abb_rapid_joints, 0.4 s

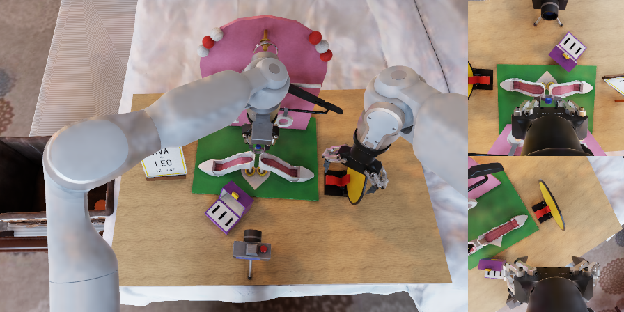R joints 75 64 -114 88 -142 -31 72, 462 -181 332, -14 0 -99, -44 -90 6, 100. L joints -50 -78 92 -68 -17 -38 69, 561 33 254, -1 0 -100, -8 100 0, 31. Camera 167 26 1077, 40 8 -91, 14 -99 -2
T_ROB_R: MoveAbsJ [74.9,64.1,-114.0,88.1,-141.5,-30.8,72.1], vmax, fine, tool0;
T_ROB_R: g_MoveTo 100.3;
T_ROB_L: MoveAbsJ [-49.6,-77.6,92.0,-67.8,-16.6,-38.0,69.1], vmax, fine, tool0;
T_ROB_L: g_MoveTo 31.1;

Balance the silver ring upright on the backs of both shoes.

T_ROB_R: g_MoveTo 101.0;
T_ROB_L: MoveAbsJ [-48.6,-77.1,92.1,-68.9,-14.3,-37.4,67.1], vmax, fine, tool0;
T_ROB_L: g_MoveTo 19.6;
